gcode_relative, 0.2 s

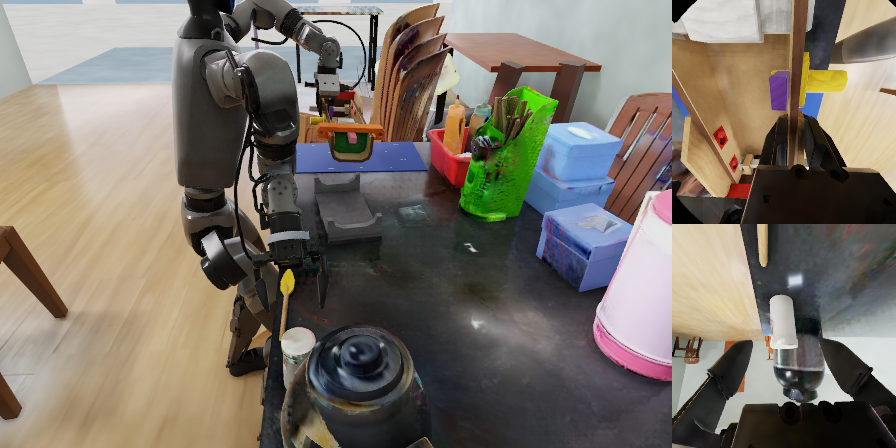R -2 -447 91, -15 -69 -71, 97 -23 2, 74. L 276 133 169, -6 2 -100, -95 29 7, 14. Camera -124 -886 519, 33 78 -54, 92 -39 0

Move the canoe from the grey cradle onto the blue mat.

T1 G91 G1 X0.0 Y0.0 Z0.0 A0.0 B0.0 C0.0 S74.1
T2 G91 G1 X7.5 Y25.2 Z-9.4 A-0.1 B0.0 C0.5 S0.0
